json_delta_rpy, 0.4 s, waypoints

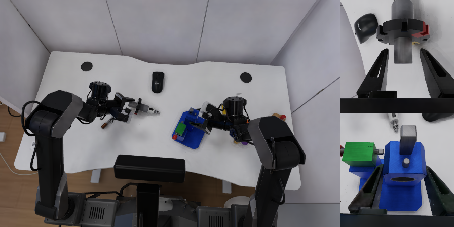R 374 -117 106, 30 79 -54, 94 -35 1, 55. L 423 165 54, 43 -58 -69, -68 30 -67, 45. Camera 40 -35 947, 37 2 -93, 9 -100 1

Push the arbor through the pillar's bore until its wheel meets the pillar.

{"right": {"grip": 0.48}, "left": {"position": {"x": 6.1, "y": -7.3, "z": -9.0}, "rotation": {"roll": 0.0, "pitch": -0.2, "yaw": 0.0}, "grip": 0.48}}
